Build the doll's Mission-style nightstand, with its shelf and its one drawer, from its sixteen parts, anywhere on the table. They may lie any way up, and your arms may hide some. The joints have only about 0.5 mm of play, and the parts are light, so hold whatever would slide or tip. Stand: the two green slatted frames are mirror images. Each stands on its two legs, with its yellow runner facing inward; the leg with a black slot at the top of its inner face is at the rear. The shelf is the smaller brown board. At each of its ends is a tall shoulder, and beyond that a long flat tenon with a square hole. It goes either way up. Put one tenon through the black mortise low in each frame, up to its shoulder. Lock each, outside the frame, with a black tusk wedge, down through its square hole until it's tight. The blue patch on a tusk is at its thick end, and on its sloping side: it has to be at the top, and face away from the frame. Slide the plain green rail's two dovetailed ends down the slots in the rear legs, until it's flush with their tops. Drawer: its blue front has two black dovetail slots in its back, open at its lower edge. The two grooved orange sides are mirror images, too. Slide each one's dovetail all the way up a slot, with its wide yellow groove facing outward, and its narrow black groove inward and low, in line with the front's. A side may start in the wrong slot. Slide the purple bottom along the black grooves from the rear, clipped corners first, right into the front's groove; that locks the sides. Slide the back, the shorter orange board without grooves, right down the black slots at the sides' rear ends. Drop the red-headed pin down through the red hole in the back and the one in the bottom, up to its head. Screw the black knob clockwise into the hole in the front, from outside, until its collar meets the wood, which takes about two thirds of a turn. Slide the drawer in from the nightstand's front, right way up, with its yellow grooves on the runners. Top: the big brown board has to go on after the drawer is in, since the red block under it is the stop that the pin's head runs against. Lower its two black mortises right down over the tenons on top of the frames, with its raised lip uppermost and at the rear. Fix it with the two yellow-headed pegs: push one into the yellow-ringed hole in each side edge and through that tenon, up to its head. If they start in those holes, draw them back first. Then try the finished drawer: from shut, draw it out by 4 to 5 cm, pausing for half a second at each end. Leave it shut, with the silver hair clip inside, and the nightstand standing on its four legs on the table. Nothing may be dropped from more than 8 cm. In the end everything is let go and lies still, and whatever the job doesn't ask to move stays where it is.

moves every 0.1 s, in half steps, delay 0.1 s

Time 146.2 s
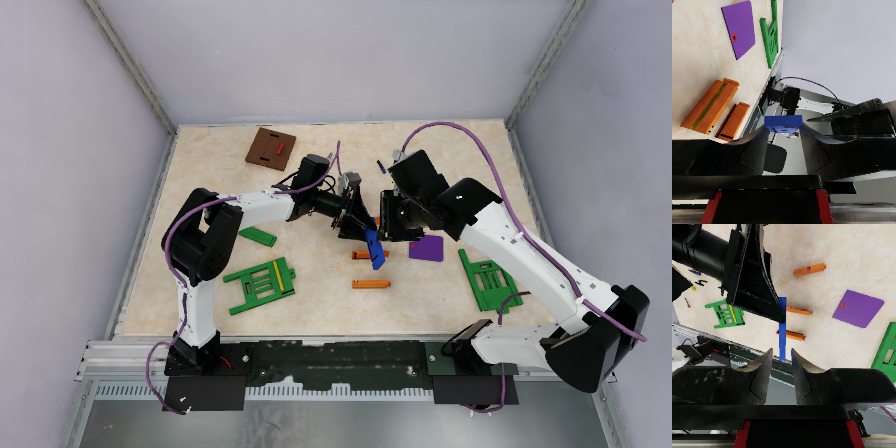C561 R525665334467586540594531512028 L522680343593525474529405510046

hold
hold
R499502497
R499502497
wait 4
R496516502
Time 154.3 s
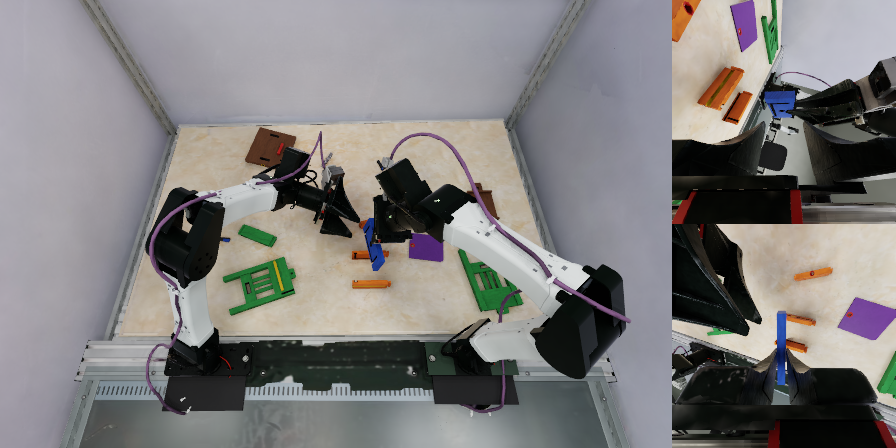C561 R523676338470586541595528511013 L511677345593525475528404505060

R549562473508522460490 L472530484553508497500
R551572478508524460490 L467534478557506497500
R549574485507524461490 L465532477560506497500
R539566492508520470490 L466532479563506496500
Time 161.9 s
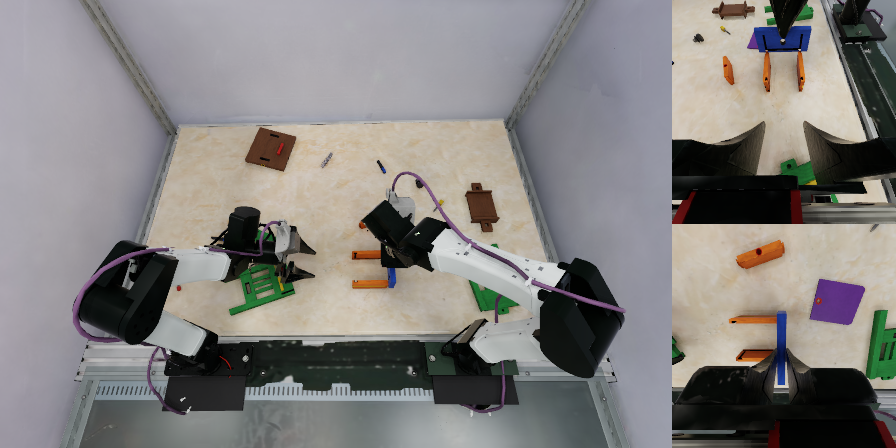C561 R533694333500587549600501498013 L486698331595530499499501400060

R501512498
R501512498
R501512498
R501512498
R501510498
R503508499
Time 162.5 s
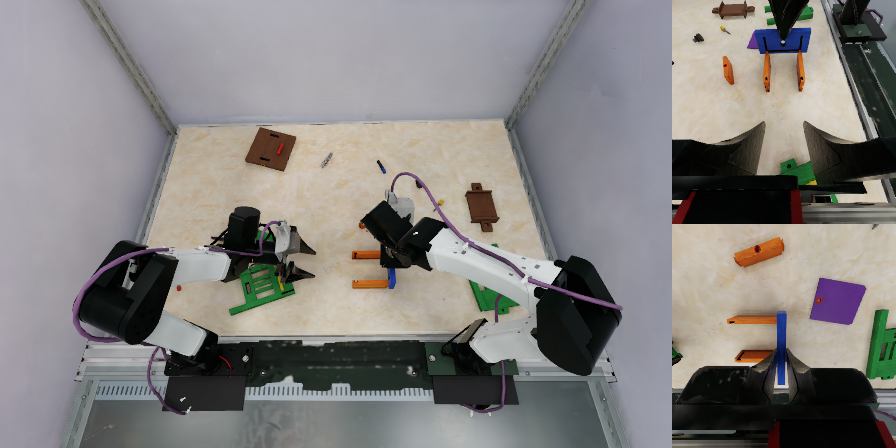C561 R533695333501588548600500498013 L486698331595530499499501400060

R503504499
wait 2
R503502499500502500490
R504502501502502504490
R506504499503502507490
R504504498503500509490
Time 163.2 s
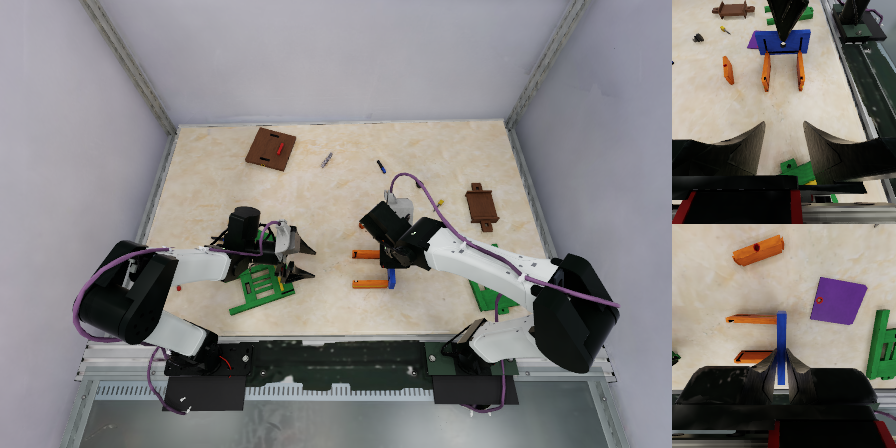C561 R533696333501588548600500498013 L486698331595530499499501400060

R501500496503500509490
R497492498504498512490
R493494500504498512490
R492500497502498511490
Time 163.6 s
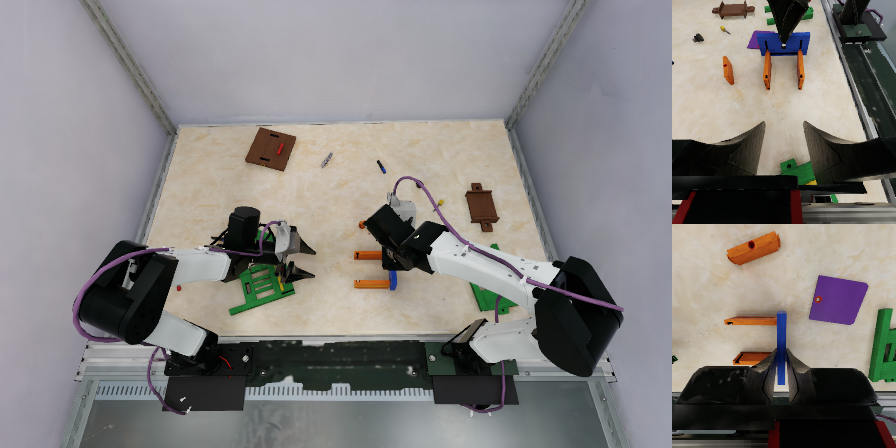C561 R534697332500587549600501497013 L486698331595530499499501400060

R491504499502496508490
R491504499500496507490
R491504499500496507490
R491506499500496507490
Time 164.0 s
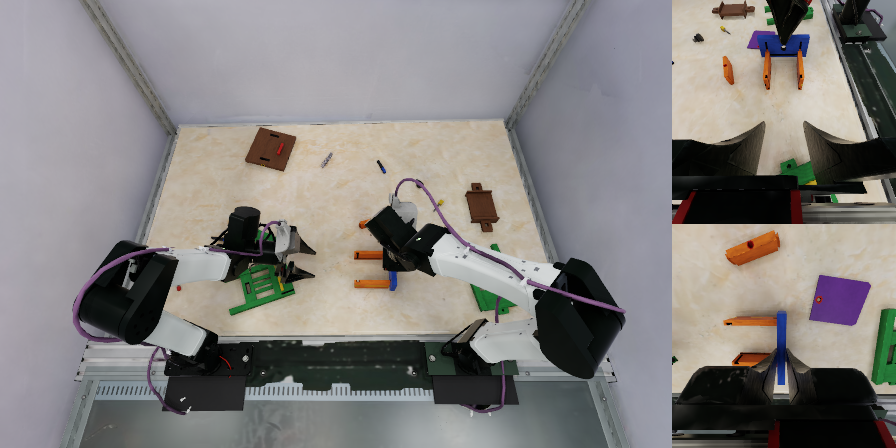C561 R534698333500587549600502497013 L486698331595530499499501400060

R492510497500496507490
R492512497500496507490
R491510496500496507490
R491506496498496506490
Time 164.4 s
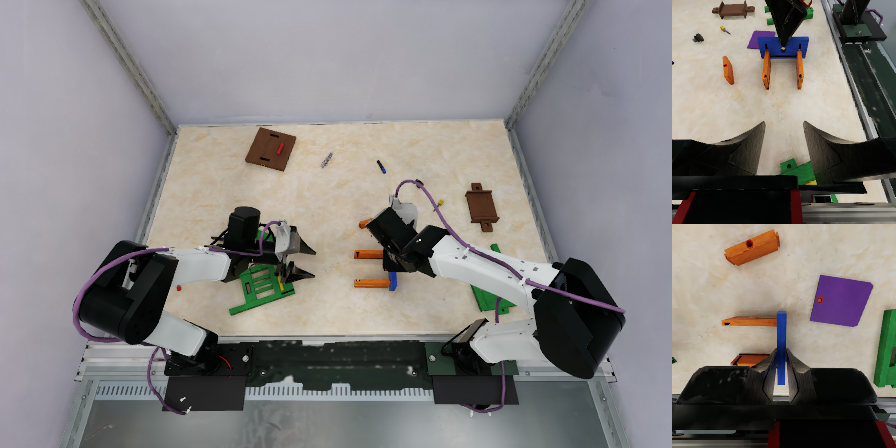C561 R534700333499587550600503497013 L486698331595530499499501400060

R491502496498496506490
R491500496498496506490
R491500496498496506490
R491500496498496506490
R491500496498496506490
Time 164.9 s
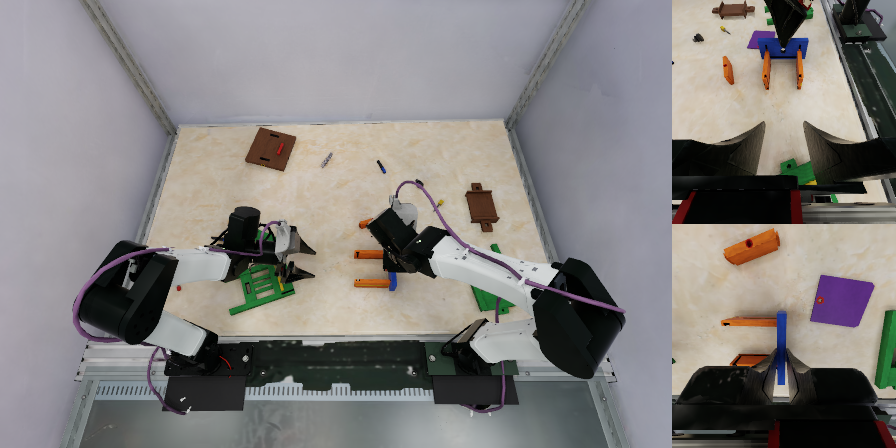C561 R534700333499587550600503497013 L486698331595530499499501400060

R491500496
R492500497
R494498498
hold
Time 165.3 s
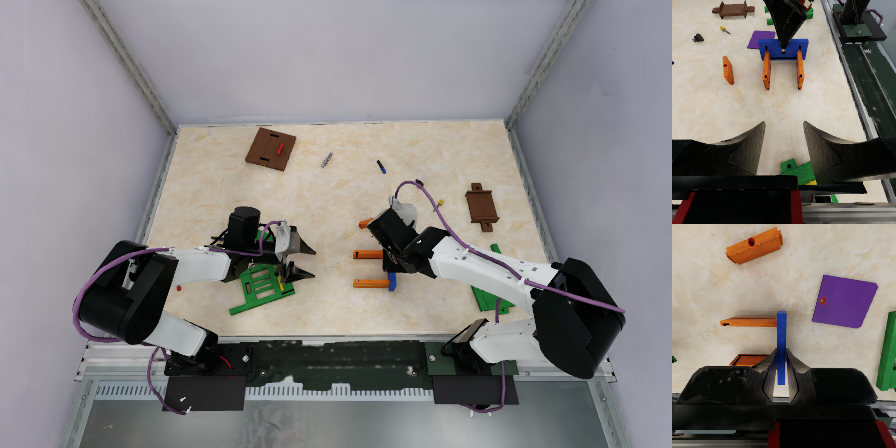C561 R534700333497587550600504498013 L486698331595530499499501400060

hold
hold
R504498501
R504498501
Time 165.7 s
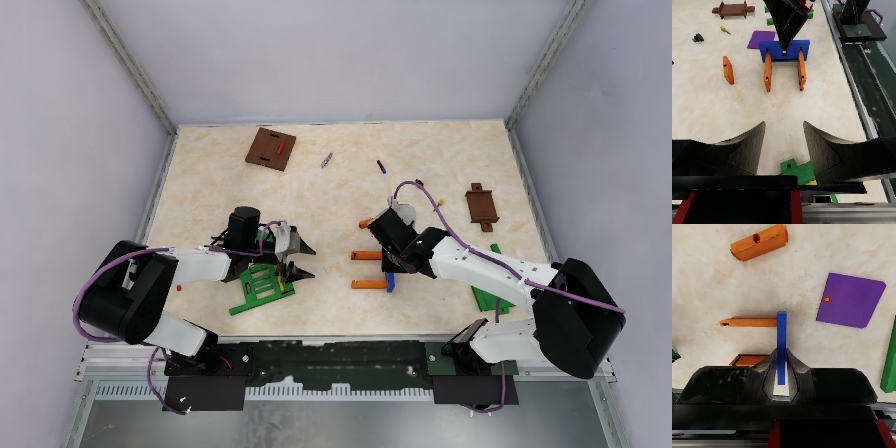C561 R532700332495587549600507499013 L486698331595530499499501400060

R504498501
R504498501
R506498502
R506498502
R504500501
hold
R504500501
R503504499
R501508498
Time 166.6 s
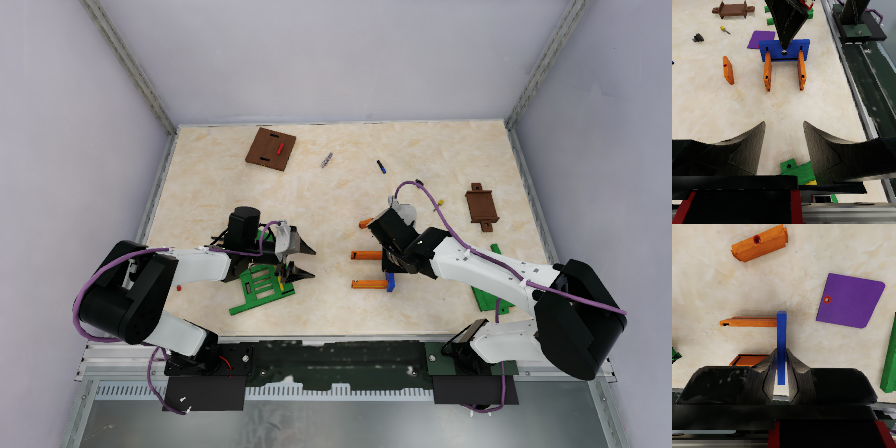C561 R533700332495587549600507499013 L486698331595530499499501400060

R497512498501498498490
R497516498
R494518498
R490518501500496500490
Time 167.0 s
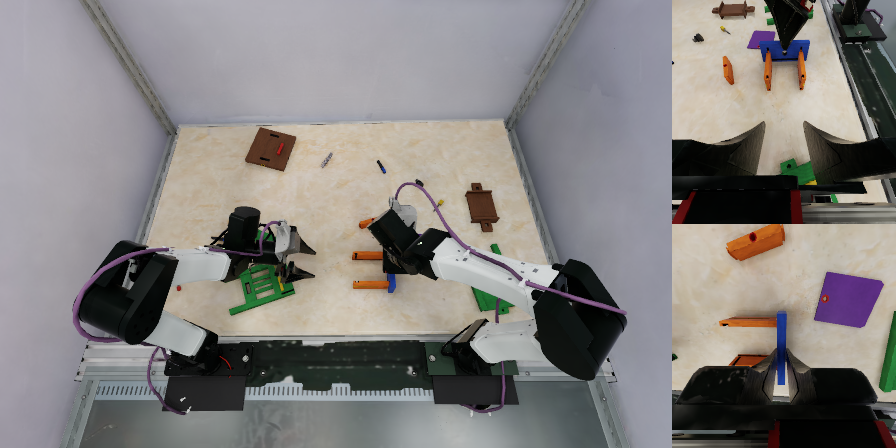C561 R533701332496587549600506499013 L486698331595530499499501400060

R490518501
R490518501
R488518499
R488520499
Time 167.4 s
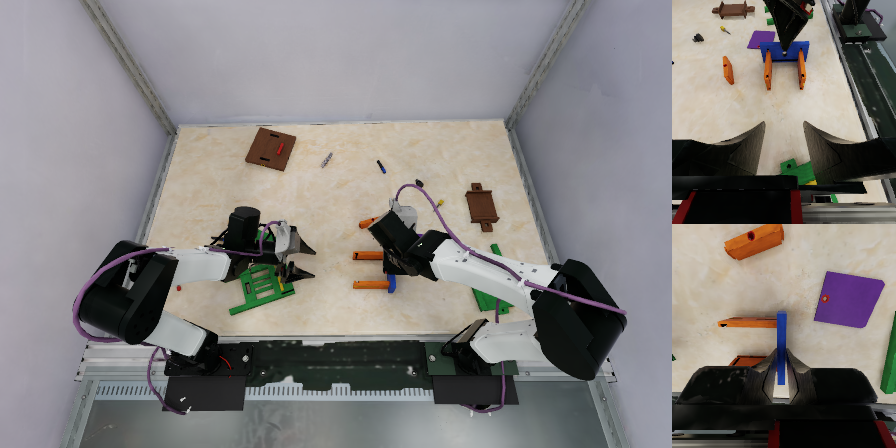C561 R534702332496587550600506499013 L486698331595530499499501400060

R488518499
R488516499
R488514499
R489514498
